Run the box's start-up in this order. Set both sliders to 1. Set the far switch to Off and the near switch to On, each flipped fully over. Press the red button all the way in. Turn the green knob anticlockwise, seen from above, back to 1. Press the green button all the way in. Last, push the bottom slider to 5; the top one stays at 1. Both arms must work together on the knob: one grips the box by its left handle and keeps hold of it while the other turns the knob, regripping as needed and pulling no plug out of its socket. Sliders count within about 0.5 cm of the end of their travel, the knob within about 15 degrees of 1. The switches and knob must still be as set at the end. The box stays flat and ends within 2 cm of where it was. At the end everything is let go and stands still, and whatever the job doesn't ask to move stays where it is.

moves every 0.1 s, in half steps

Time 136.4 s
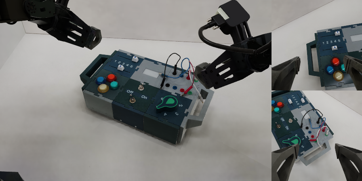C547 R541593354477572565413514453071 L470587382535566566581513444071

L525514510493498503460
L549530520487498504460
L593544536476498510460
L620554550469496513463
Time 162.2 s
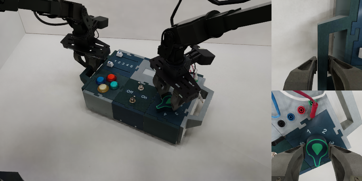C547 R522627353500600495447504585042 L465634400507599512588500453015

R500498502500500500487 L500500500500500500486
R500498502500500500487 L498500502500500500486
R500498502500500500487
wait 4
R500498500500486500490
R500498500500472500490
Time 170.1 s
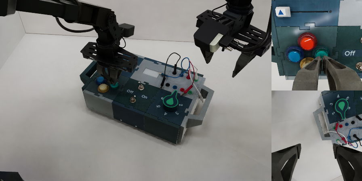C547 R545594353499600504571503429063 L484626375505600507588499453000

L496524497
L499528496
L498528498
L497532495
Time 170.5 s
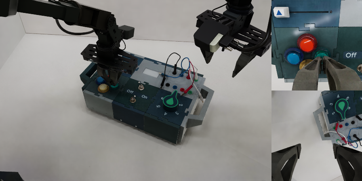C547 R545594353499600504571503429063 L485628375505600508588499453000

L499532496
L497530495
L496532497
L497534495
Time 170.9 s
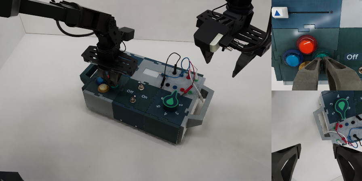C547 R545594353499600504571503429063 L485629376505600508588499453000

L500500500500500500500
L500500500
L500504498
hold
L496478513498500502540
L491454529498500502540
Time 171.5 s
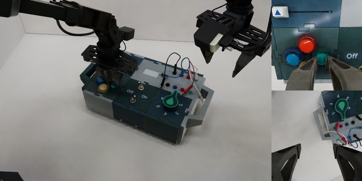C547 R545594353499600504571503429063 L485627376504600506588499452021

L485456568500500500535
L473472601502498500515
L465506614
L467528614
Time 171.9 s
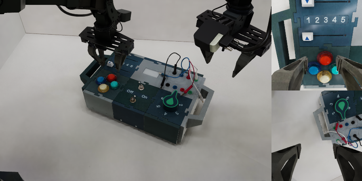C547 R545594353499600504571503429063 L481623391504600507588500452045

L483544576493498503500
L496552538489498504500
L502538512491500503500
L503520509
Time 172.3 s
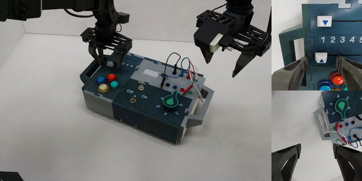C547 R545594353499600504571503429063 L480629397502600503589500454045

L503508507
L501506506
L518506499
L534506489
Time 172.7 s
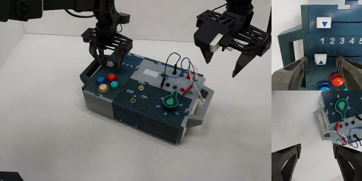C547 R545594353499600504571503429063 L481630397502600502589500454045

L556504479
L567504472
L574504470
L576504468502502498500
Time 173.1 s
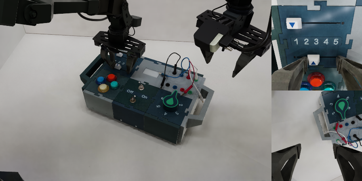C547 R545594353499600504571503429063 L491630392502600502589500454046

L565504472
L554502478505502497500
L534504487
L519504495
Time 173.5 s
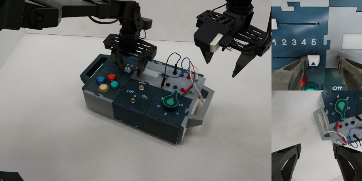C547 R545594353499600504571503429063 L497630389502600504589500454046

L504494501
L491488505
L487464508507502495500
L482442509511502492500
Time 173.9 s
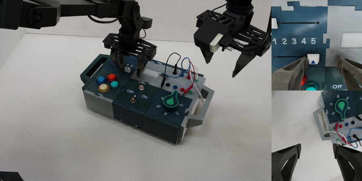C547 R545594353499600504571503429063 L497628389504600505588499452046

L473412518516500490500
L462398524515498492500
L456410523511498494500
L458424520507498495500
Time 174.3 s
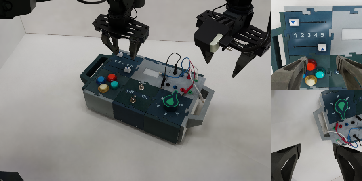C547 R545594353499600504571503429063 L492613392508599513588499452046

L469454513
L484474510
L495486507
L495486507
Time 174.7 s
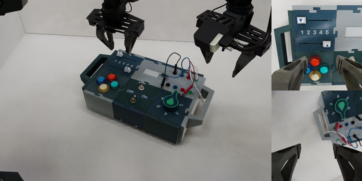C547 R545594353499600504571503429063 L490610393508599513588499453046

L495486507
L495486507
L497490508
L497492506
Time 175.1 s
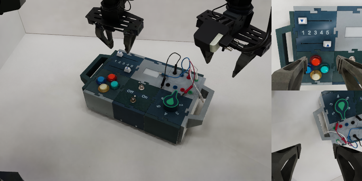C547 R545594353499600504571503429063 L489609393509599513588499453046

L497496504
L502496502
hold
hold
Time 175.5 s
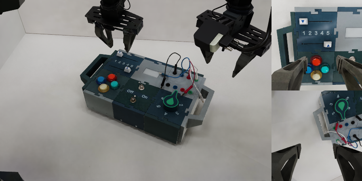C547 R545594353499600504571503429063 L489608393509599514588499453046

hold
hold
hold
hold
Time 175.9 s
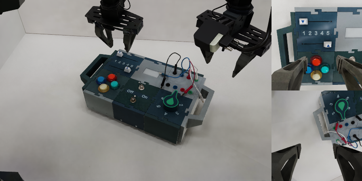C547 R545594353499600504571503429063 L489608393509599514588499453046

hold
hold
hold
hold
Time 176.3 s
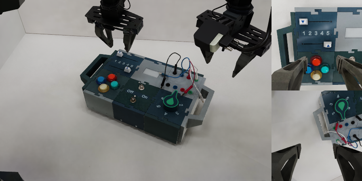C547 R545594353499600504571503429063 L489608393509599514588499453046

hold
hold
hold
hold
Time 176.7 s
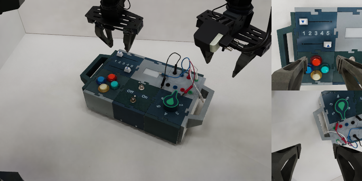C547 R545594353499600504571503429063 L489608393509599514588499453046

done
